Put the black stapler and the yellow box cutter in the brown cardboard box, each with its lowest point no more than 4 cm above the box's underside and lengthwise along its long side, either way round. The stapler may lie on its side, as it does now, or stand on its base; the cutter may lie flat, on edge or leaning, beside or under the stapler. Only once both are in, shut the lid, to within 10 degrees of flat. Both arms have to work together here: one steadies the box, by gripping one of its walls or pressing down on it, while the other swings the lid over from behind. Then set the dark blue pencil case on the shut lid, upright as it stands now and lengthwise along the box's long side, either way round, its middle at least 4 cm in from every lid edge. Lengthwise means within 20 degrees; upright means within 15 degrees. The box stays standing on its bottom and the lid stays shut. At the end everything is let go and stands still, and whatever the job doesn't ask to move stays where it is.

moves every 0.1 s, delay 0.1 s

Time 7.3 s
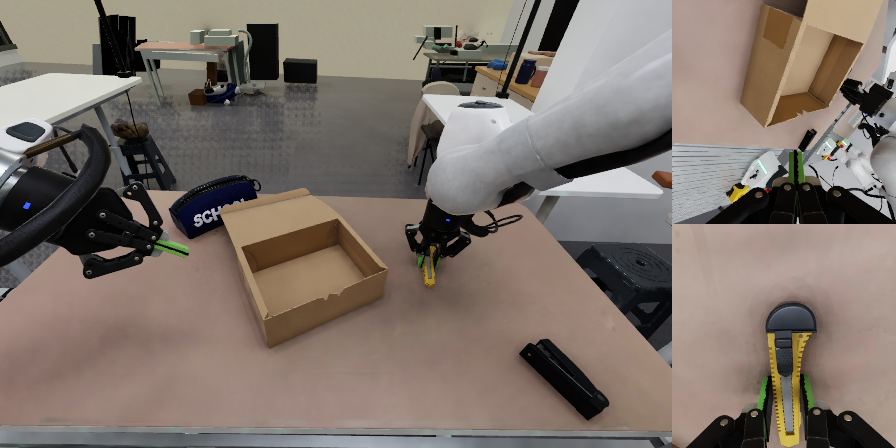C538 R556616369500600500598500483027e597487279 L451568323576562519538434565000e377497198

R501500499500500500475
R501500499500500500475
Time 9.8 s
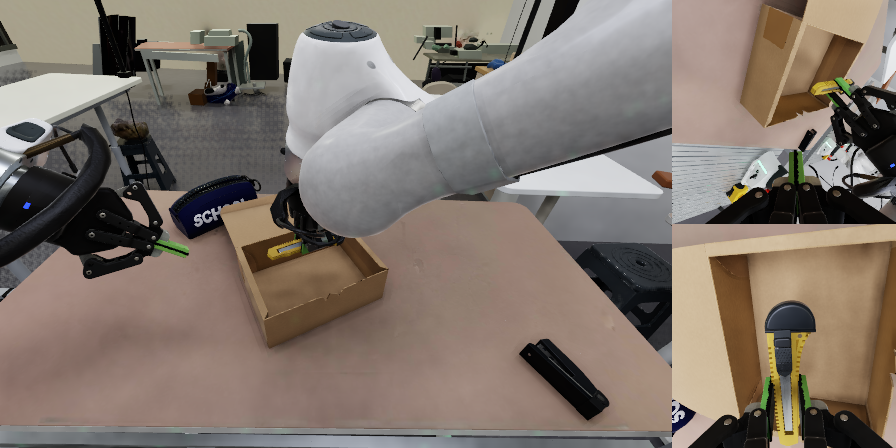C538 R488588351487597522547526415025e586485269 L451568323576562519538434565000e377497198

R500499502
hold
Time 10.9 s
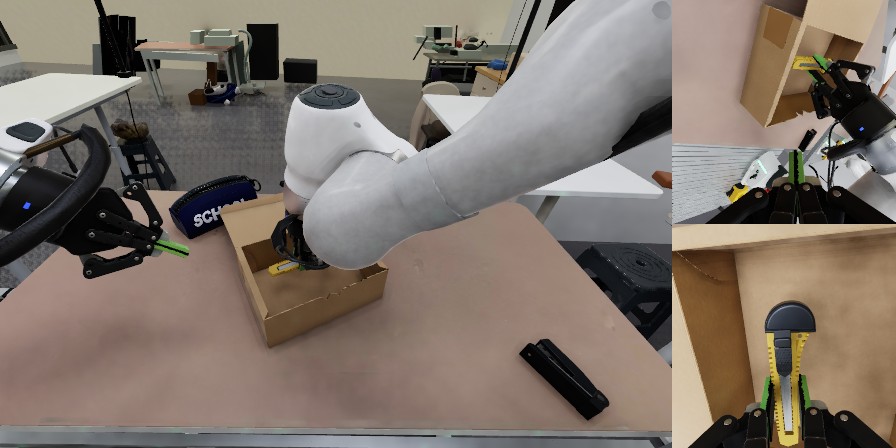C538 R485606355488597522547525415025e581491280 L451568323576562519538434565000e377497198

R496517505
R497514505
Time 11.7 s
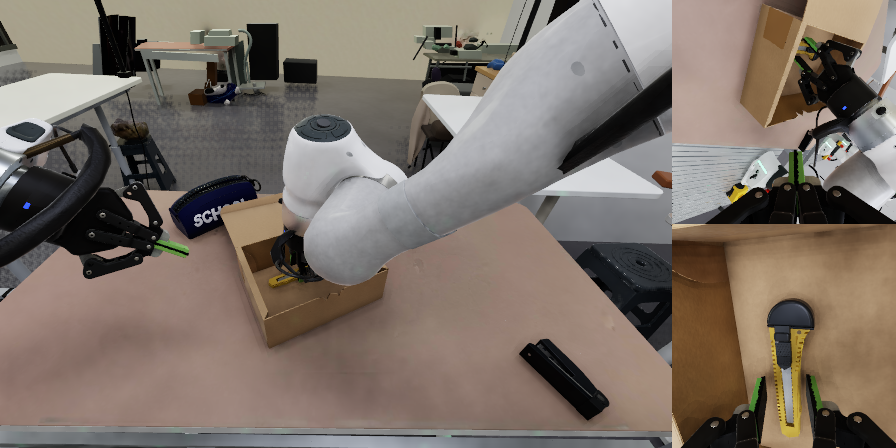C538 R484613357488597522547525415040e578495284 L451568323576562519538434565000e377497198

hold
R502485496
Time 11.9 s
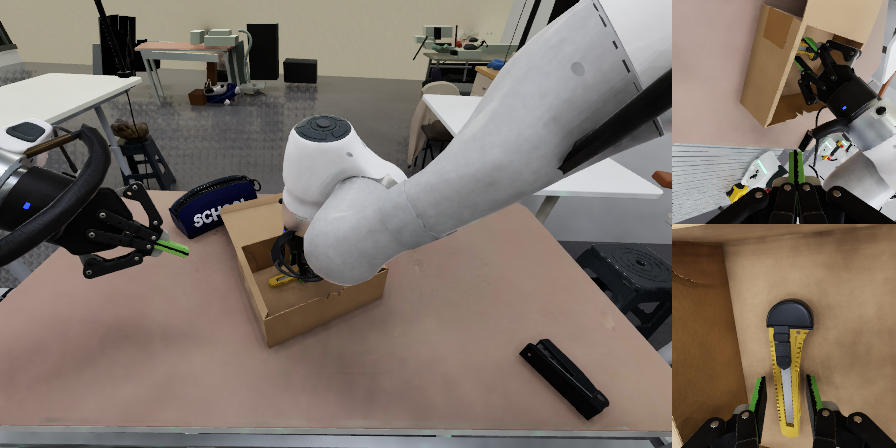C538 R484613357488597522547525415040e578495284 L451568323576562519538434565000e377497198

R504471493
R510450486500498499500
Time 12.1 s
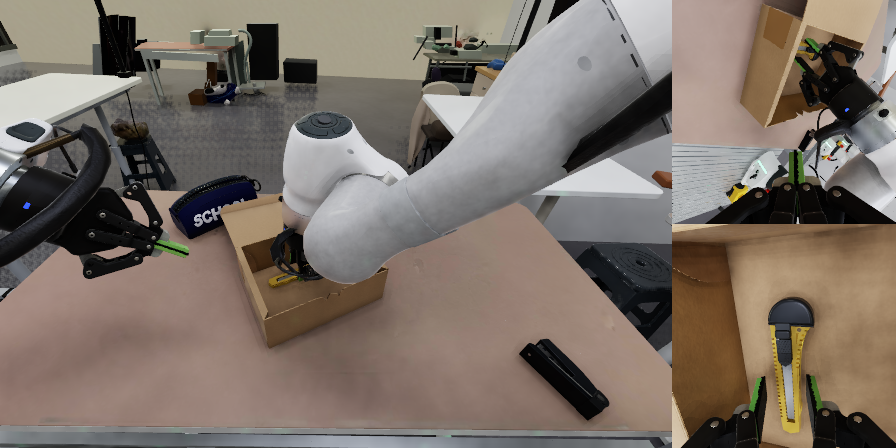C538 R484610357487597522546526415040e579493282 L451568323576562519538434565000e377497198

R515442482499497499500
R532450476498491499536
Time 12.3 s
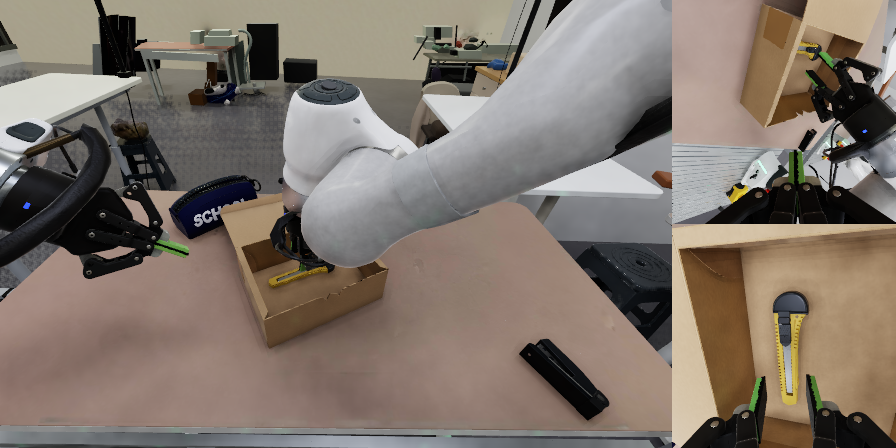C538 R486598354487597523548526416040e582489275 L451568323576562519538434565000e377497198

R546464472497485498536
R558488471496480498533
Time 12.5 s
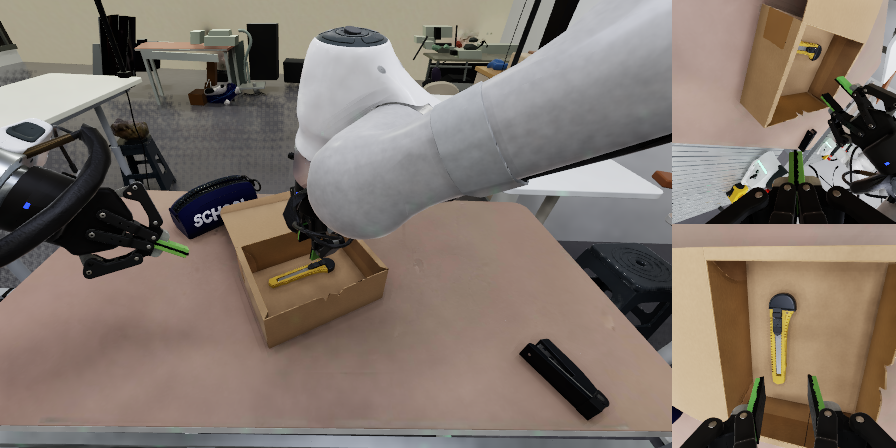C538 R493588349487597520556524420048e588484265 L451568323576562519538434565000e377497198

R561500472495477498524
R562508472495476498514
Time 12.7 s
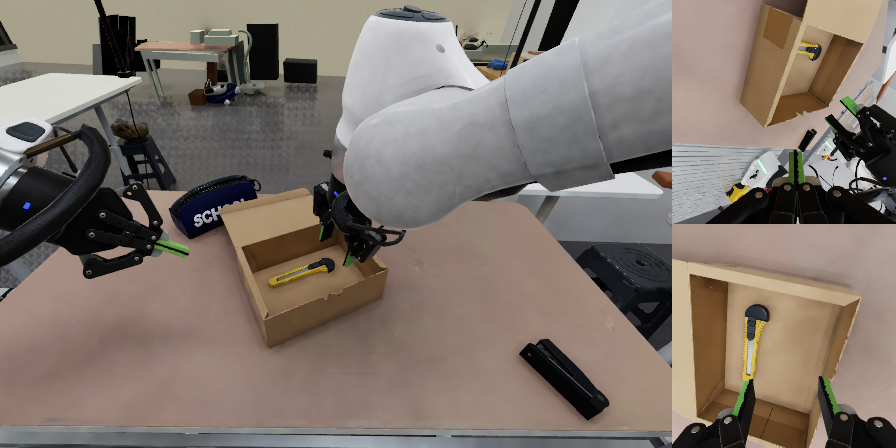C538 R506586343486598515568520430066e594480255 L451568323576562519538434565000e377497198

R562507474495476498505
R560505472495476498500
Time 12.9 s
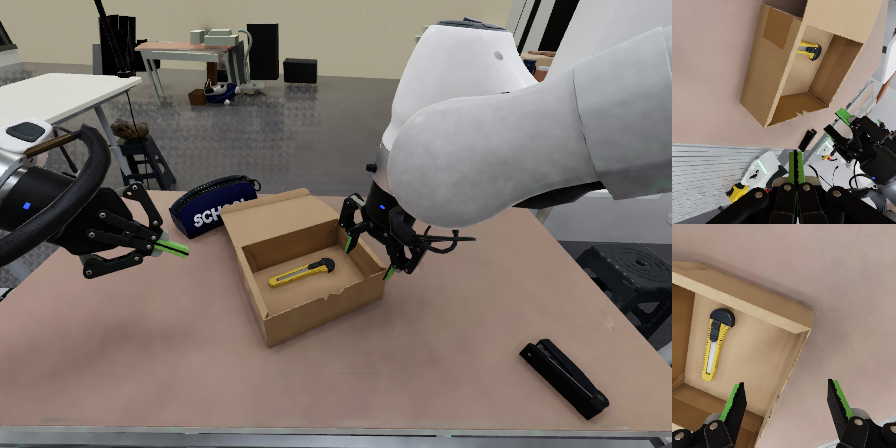C538 R520588337486599509581516443076e598479247 L451568323576562519538434565000e377497198

R561506472496476498500
R562506472496476498500
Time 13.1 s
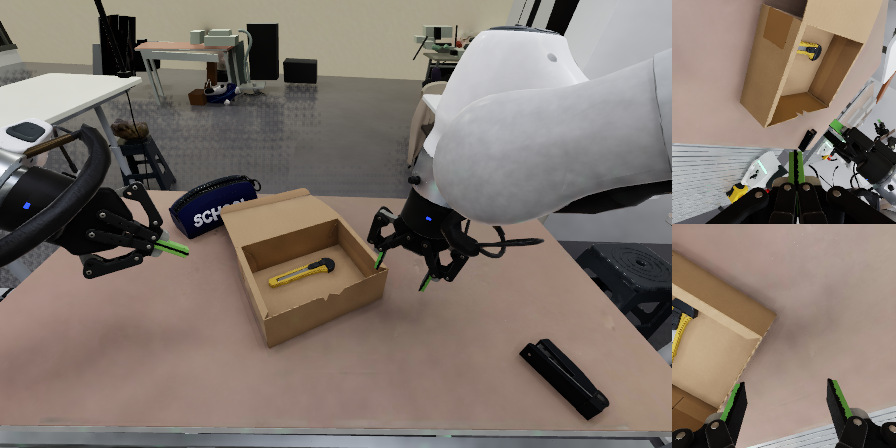C538 R533589332487599503590513458075e603479239 L451568323576562519538434565000e377497198

R561506472496476498500
R561506474495476498500
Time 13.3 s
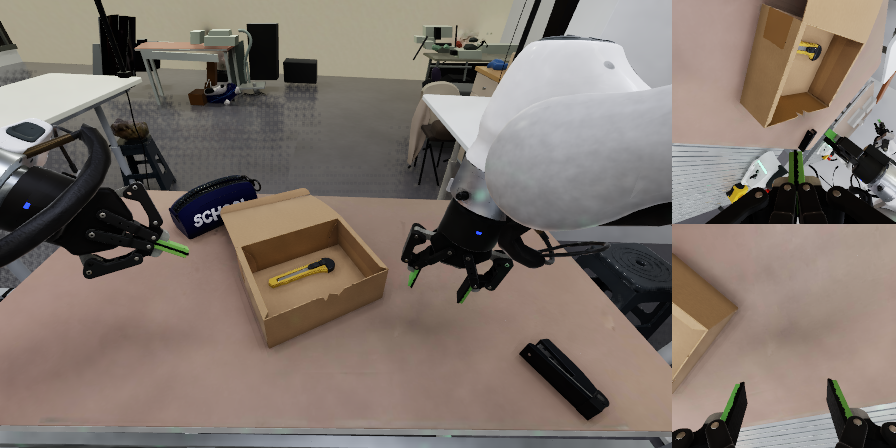C538 R546590326489599498596510475075e608480232 L451568323576562519538434565000e377497198

R563507474496476498500
R563506473496476498500
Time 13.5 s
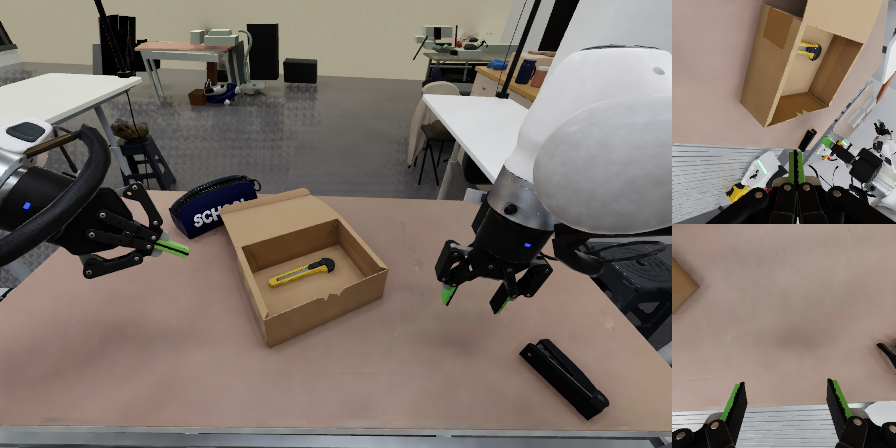C538 R559592320491599492599508493075e613481226 L451568323576562519538434565000e377497198

R563506474496477497500
R562506475496477497500
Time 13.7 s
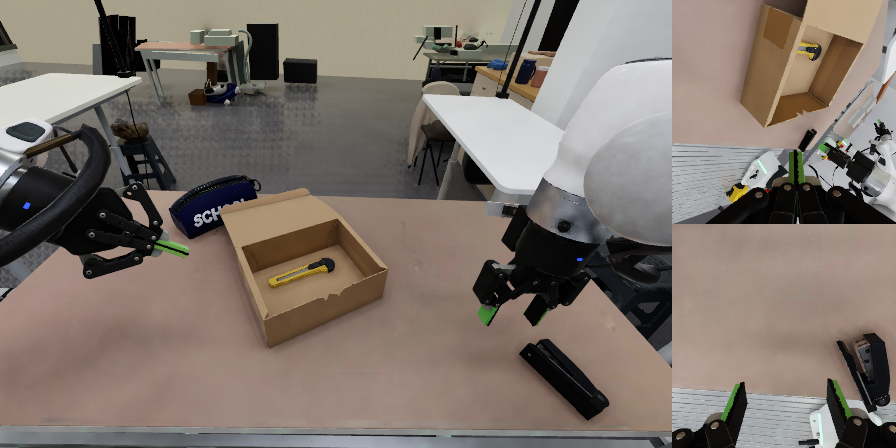C538 R572593315494599488599507511075e617483220 L451568323576562519538434565000e377497198

R561506476497477497500
R546504481498483498500
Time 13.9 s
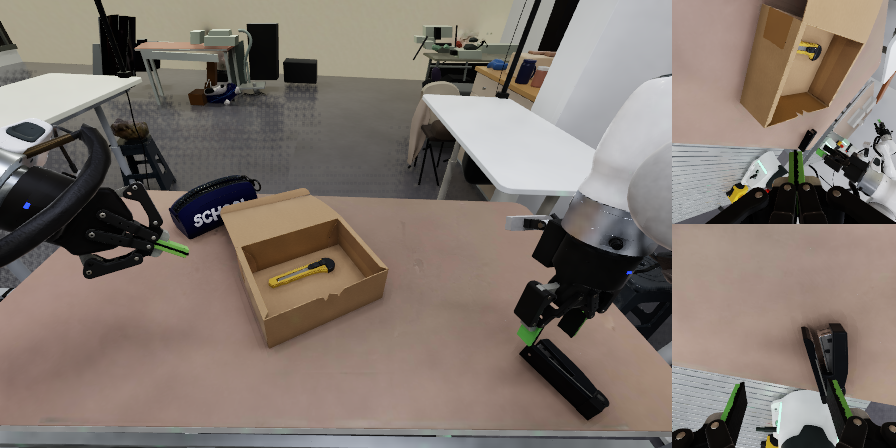C538 R585595310499599484596505529075e620486214 L451568323576562519538434565000e377497198

R533503486498489498500
R515502495499494499500
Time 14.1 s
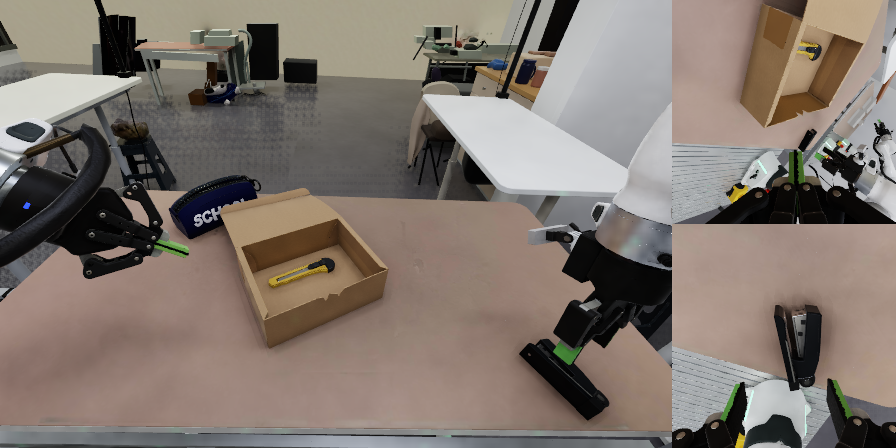C538 R594595306502599483592505539075e621488209 L451568323576562519538434565000e377497198

R506500499
hold
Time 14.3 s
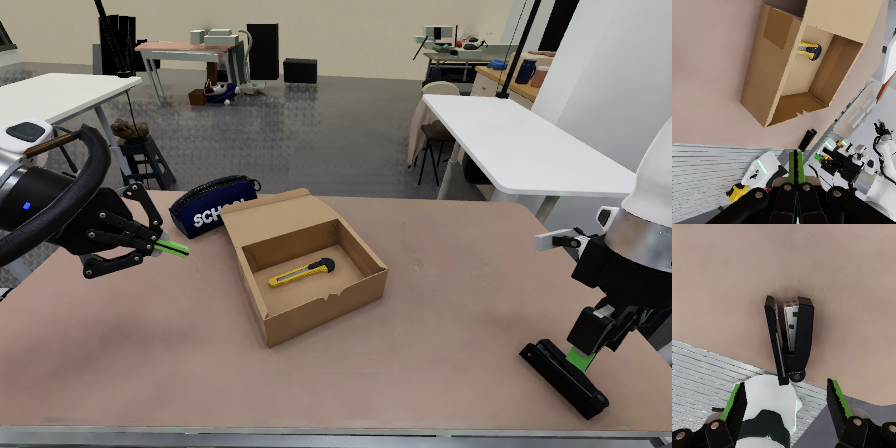C538 R596596305503598482591505542075e622489208 L451568323576562519538434565000e377497198

hold
hold
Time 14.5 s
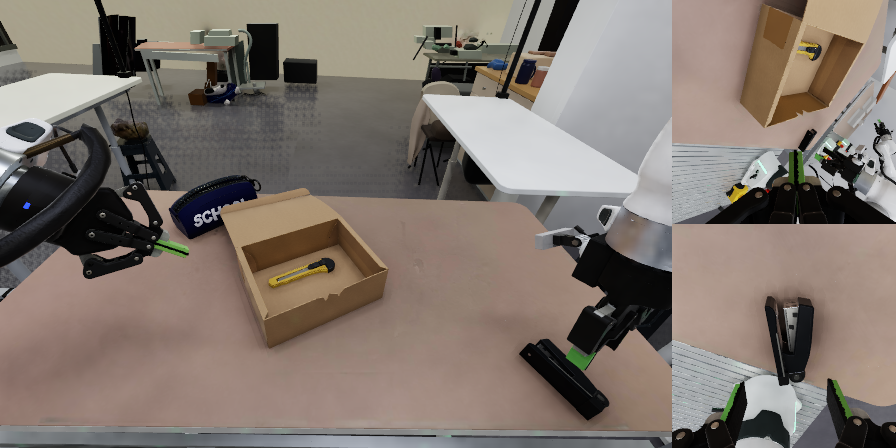C538 R596596305503598483591505542075e622489208 L451568323576562519538434565000e377497198

hold
R501510500
R501520500
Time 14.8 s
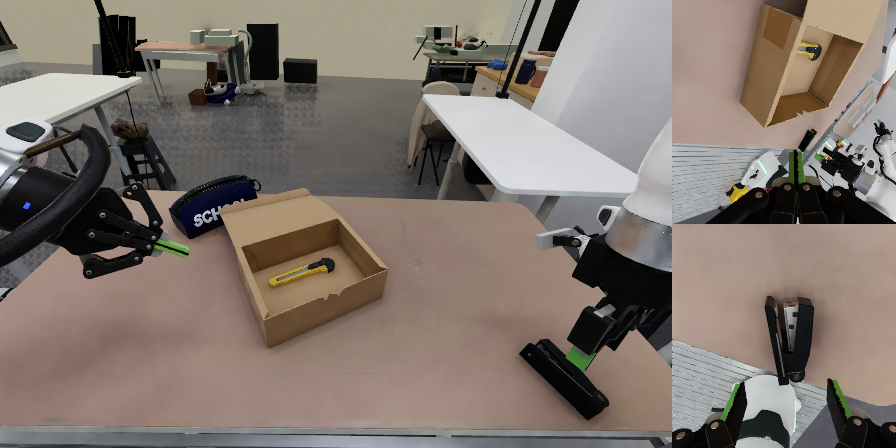C538 R596596305503598483591505542075e622489208 L451568323576562519538434565000e377497198

R501531501
R502532502
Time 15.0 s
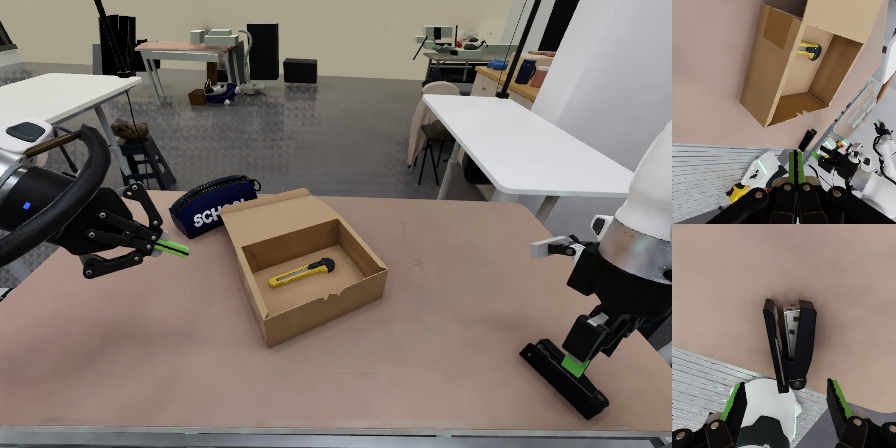C538 R596601305503598482590505542075e621488211 L451568323576562519538434565000e377497198

R502525502
R501519502
